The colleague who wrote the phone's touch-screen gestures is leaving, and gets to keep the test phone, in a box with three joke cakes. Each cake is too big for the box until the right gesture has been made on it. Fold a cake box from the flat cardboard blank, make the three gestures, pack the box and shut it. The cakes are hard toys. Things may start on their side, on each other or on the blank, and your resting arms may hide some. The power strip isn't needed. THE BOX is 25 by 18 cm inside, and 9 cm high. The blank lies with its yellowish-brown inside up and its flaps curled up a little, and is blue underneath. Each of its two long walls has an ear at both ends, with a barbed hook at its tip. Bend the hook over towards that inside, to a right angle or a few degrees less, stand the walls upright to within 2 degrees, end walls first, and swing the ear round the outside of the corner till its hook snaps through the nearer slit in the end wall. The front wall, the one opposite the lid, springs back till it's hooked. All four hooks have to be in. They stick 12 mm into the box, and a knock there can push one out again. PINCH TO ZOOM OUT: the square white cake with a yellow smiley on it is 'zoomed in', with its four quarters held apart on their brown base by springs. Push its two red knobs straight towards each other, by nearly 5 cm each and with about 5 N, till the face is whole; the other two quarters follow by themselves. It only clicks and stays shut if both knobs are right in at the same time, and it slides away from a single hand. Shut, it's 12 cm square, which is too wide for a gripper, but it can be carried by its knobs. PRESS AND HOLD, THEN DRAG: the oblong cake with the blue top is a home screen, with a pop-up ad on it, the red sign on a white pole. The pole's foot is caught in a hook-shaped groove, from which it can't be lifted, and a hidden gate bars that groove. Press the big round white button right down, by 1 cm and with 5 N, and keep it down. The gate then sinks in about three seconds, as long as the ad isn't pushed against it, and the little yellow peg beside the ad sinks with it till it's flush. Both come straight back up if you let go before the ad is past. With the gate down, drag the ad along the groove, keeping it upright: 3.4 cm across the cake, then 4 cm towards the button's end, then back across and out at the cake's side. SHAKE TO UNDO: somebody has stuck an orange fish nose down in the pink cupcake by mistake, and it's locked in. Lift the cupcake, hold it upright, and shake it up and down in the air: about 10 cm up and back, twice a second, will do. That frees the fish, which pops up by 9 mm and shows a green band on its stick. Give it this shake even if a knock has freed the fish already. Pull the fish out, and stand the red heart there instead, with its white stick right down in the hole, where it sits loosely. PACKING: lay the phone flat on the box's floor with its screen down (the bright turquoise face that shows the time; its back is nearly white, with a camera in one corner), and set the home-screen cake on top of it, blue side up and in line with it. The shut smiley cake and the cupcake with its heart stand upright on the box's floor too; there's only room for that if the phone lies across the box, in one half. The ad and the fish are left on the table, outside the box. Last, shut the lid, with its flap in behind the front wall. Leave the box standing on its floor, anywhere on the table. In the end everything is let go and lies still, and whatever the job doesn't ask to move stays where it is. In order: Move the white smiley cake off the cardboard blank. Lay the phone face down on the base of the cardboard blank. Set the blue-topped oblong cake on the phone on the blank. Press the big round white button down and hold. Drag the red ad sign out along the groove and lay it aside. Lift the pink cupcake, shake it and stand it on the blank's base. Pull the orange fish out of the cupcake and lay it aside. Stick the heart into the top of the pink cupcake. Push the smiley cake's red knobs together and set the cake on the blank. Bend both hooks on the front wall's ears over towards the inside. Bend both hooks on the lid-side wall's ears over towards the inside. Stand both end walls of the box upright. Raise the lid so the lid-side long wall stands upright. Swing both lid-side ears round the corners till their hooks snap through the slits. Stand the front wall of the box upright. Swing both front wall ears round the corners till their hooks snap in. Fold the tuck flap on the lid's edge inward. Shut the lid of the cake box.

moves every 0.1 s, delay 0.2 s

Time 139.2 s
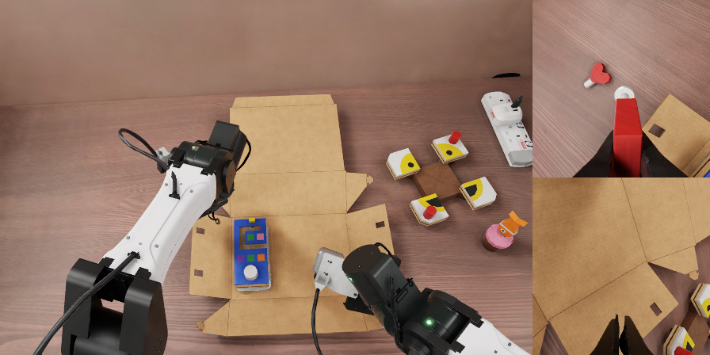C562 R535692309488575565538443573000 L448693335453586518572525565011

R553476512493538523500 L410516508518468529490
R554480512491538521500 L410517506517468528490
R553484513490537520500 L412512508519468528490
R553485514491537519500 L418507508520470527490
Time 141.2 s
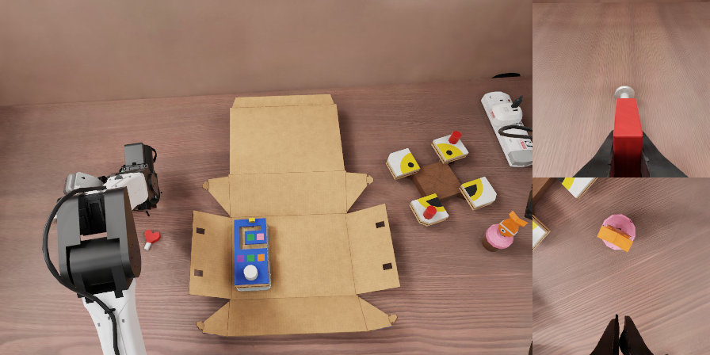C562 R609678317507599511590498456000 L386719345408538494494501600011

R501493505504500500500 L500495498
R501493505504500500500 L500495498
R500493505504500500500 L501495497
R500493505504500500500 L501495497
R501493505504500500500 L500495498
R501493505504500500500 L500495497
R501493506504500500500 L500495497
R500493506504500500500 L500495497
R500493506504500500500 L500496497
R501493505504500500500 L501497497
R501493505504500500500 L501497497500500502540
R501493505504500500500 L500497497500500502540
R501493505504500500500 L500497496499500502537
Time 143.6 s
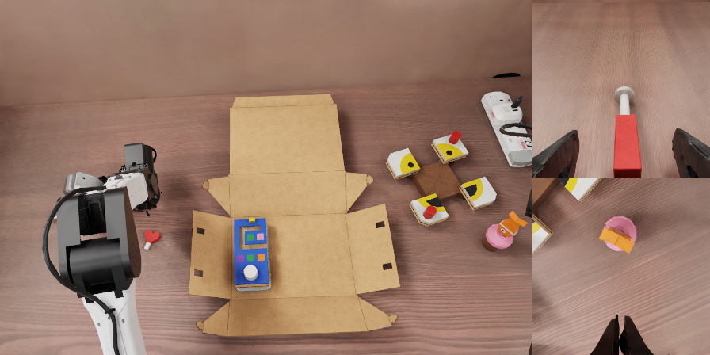C562 R609677318507599512590499456000 L386719345408538494494500600060

R501496503 L501497497
R501496503 L501497497
R501496503 L501497497
R501496503 L500497497
R501496503 L500497496
R501497502 L500497497
R500498501 L500498497
R500498500 L500498497
R500498500 L500498497
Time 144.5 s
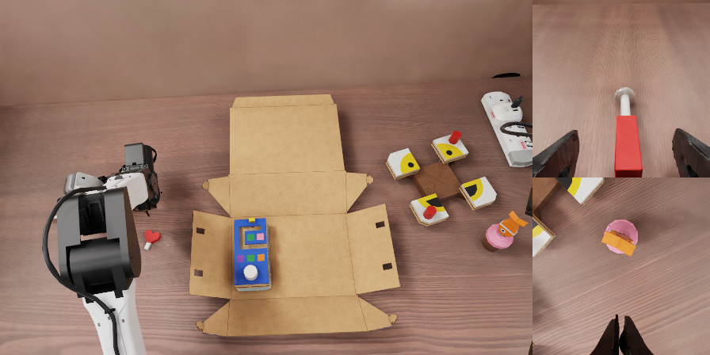C562 R609677318507599513590500456000 L386719345407537494493501600060

R500498500 L501498497
R500498500 L501498497
R500498500 L500498497
R500498500 L500498497
L500498497
L501498497
L501498497
R501501497505497500514 L510488501501500502500
R503503495508494500507 L519479504503500502500
R504514488513487500514 L531467508506500503500
R505525486516479501509 L540457514511500503500
R503533485519473502521 L539460508509505499500
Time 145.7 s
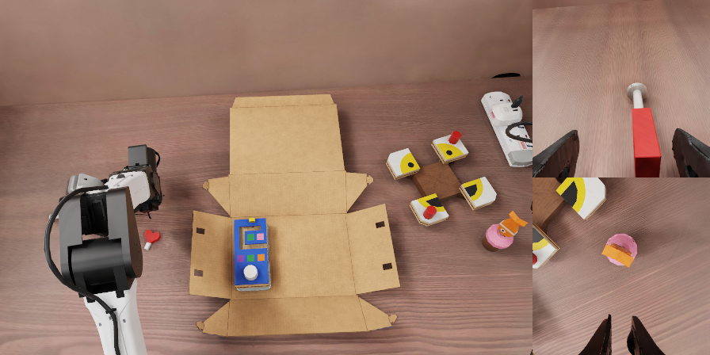C562 R611675320509597524590502457009 L389718343408538491493508599060

R500536487521468502515 L535466501507509494500
R497538489523464502522 L529466489498518487500
R494539490524463503515 L527466484490525481500
R493540492526462504522 L528467482482532478500
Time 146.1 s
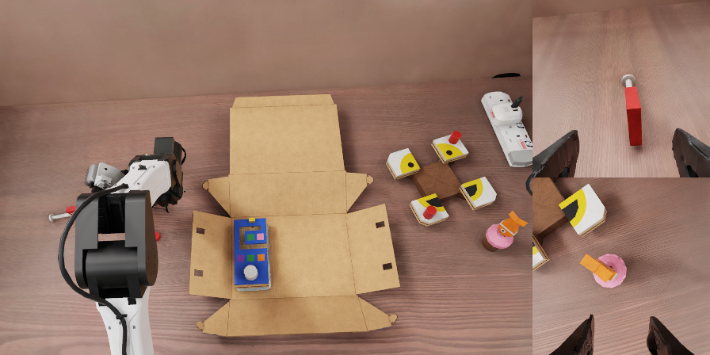C562 R618683316505588548597508476034 L401709344408540498500506600060

R492540494528462505515 L529472483478536478500
R493537495530463504521 L531478482476538477500
R494529496532464502514 L531482480476539476500
R496517499532469498515 L530477483479539475500
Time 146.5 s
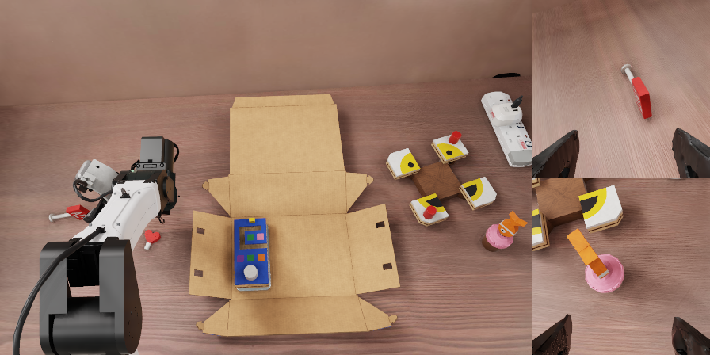C562 R623695313485573567599513508063 L408697337420558515529514595060

R500509502530473495509 L529472487483538475500
R503501504526480493507 L529471489484538475500
R502501504521485493500 L533467493487538474500
R497502502514491495500 L535468493488538474500
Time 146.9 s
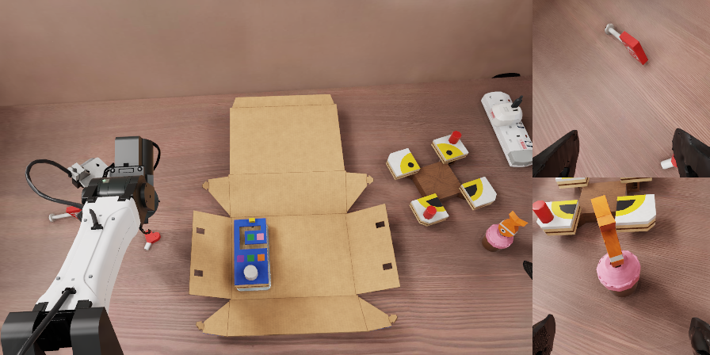C562 R623702311463554575592511538081 L415690329445580521563524574060

R494502502508494498500 L536470492489538474500
R494502501505497500500 L533474494492534476500
R494504500503498502500 L529478497494530479500
R495504500502499503500 L524484500496523483500
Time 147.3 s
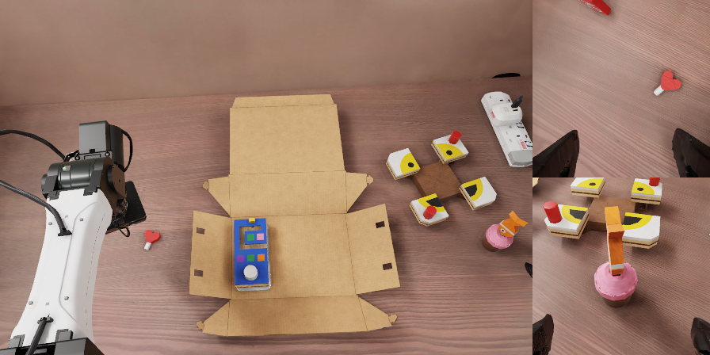C562 R623702312458547578588500547083 L423682323474595516588516544060

R495504500501499504500 L519490502498518487500
R495505499501499504500 L513494504500511491500
R495505500501499504500 L508495504501506494500
R495505500501500504500 L505496505502503495500
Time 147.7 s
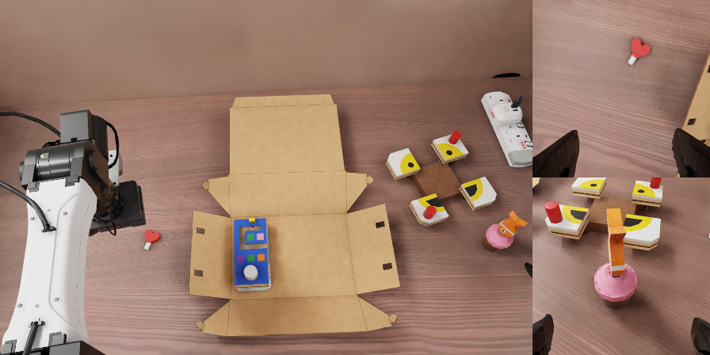C562 R623702312458547578588498548083 L429677321491599512597506523060

R495505500501500504500 L503497505502502496500
R495505500501500504500 L503497504502501497500
R495505499501500505500 L502497504502501497500
R495505499501500505500 L502497504502501497500
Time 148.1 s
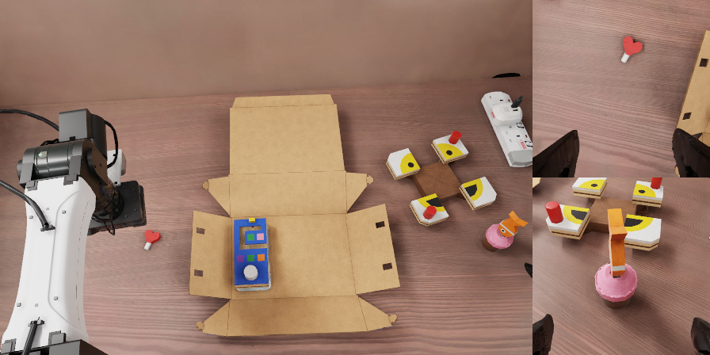C562 R623702312458547578588498548083 L430677321494599512598504520060

R495505499501500504500 L502497504502501497500
R495505500501500504500 L502497504502501497500
R495505499501500504500 L502497504502500497500
R495505499500500505500 L502497504502500497500
R494505499500500505500 L502497504502500497500
R495505499501500504500 L502497504502500497500
R489511505500500505500 L502497504502500497500
R483518510500500506500 L502497504502500497500
R475526516498500509500 L502497504
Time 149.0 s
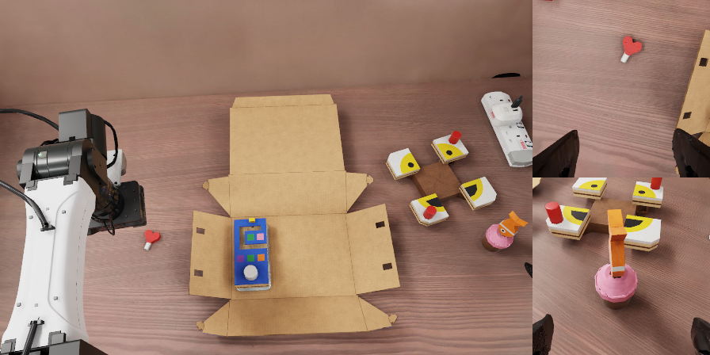C562 R624702313459547578588497548083 L430677321494599512598503519060

R469531520497501512500 L502498503
R470530518495502513500 L501499502
R471529512493503517500
R475528508493503516500
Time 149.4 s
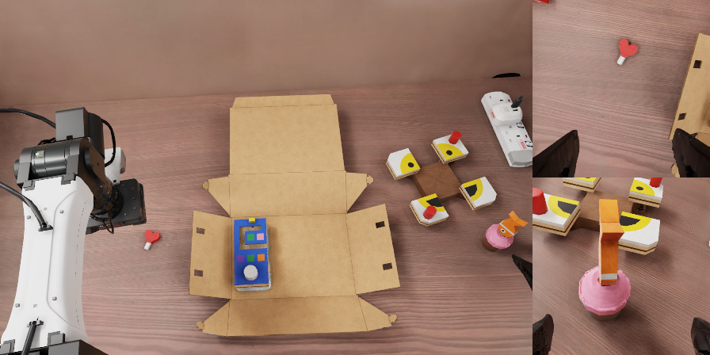C562 R621708320461546579586489549083 L431676322496599514598501520060

R477530506493503515500
R476531505492502514500
R476530505492501513500
R479528504492501511500
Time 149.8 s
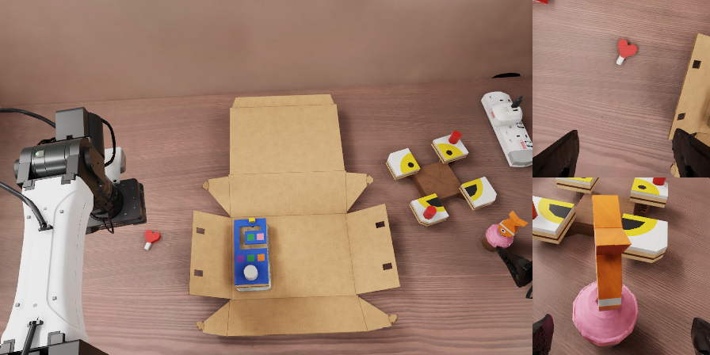C562 R618712325460545580588493548083 L431676322497599514598501520060

R480527501493502510500
R487519498494502508500
R492511496496502507500
R494509495496501505500
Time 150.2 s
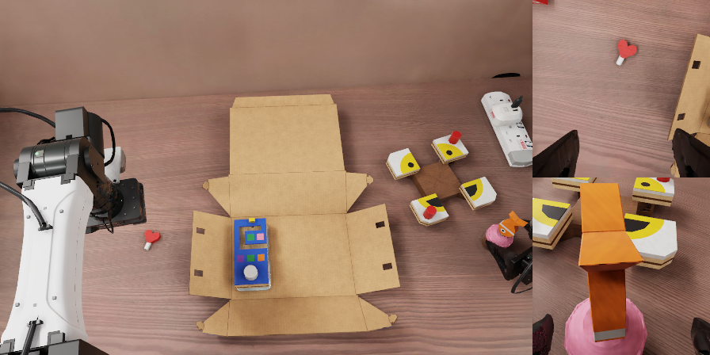C562 R615715329460544580588495547083 L431676322497599514598500519060

R493510495497500505500
R493510495497500504500
R493510495497500504500
R493510495497500504500
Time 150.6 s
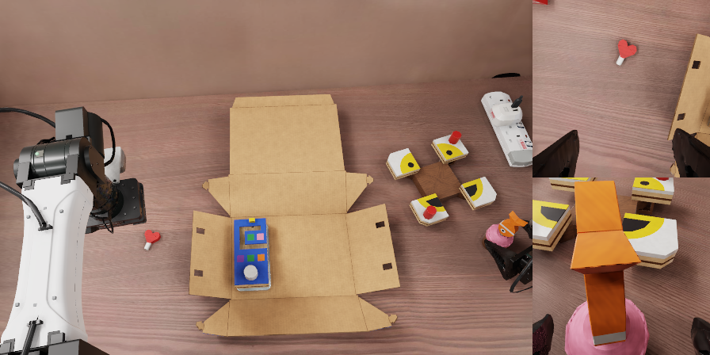C562 R615716329460544580588497546083 L431676322497599514598500519060

R493510495497500504500
R493510495497500504500
R493509495497500504500
R493509495497500504500
R494508496497500504500
R495507496498500503500
R496506497498500503500
R496505497
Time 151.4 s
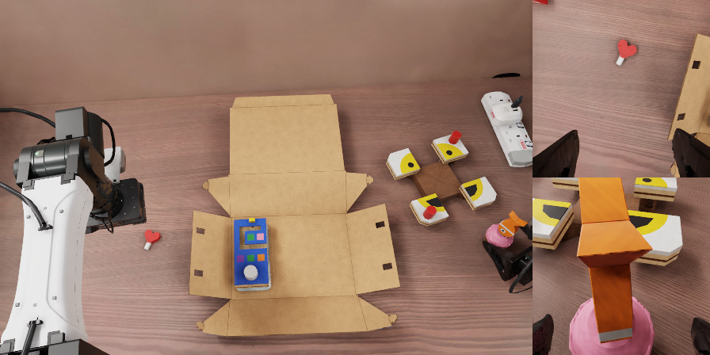C562 R614717329459545579589499546083 L431676322497599514598500519060

R496505497
R496505497
R496505497
R496505497
R496505497
R496505497
R497505498
R498503498
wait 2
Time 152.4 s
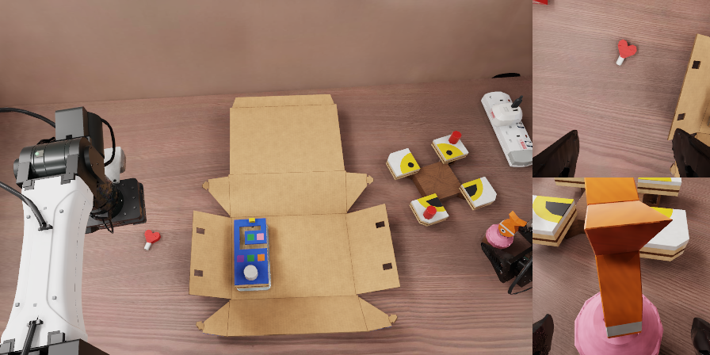C562 R614718328458545579589501546083 L431676322497599514598500519060

hold
R499500500500500500460
R499500500500500500460
R499500500500500499460
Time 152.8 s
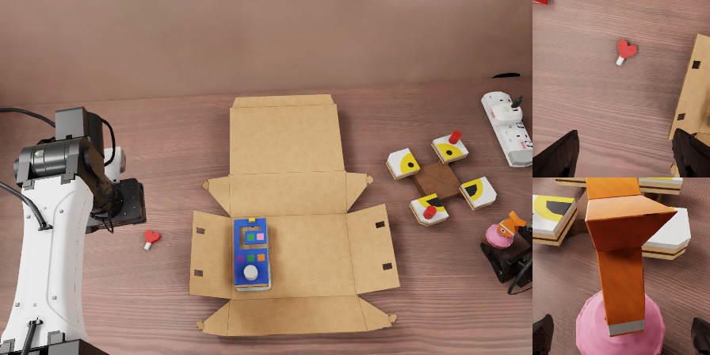C562 R613718328458545579589502546073 L431676322497599514598500519060

R500500500500500499460
R500500500500500499460
R500500500500500499460
hold
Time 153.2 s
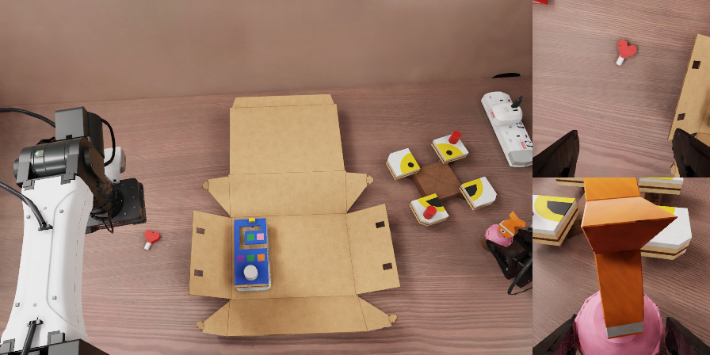C562 R613718328458545579589502546051 L431676322497599514598500519060

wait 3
R502487501501500498490
R504474502
R493461503503495496490
R484450507506490493490
R462446507510480491490
R444448504511472492490
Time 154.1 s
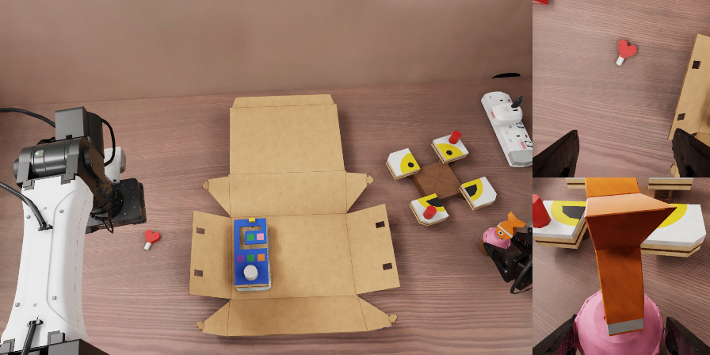C562 R609715325455548575588509547051 L431676322497599514598500519060

R431452501513467492490
R428453502516466492490
R427454502518466493490
R425456500517466495490
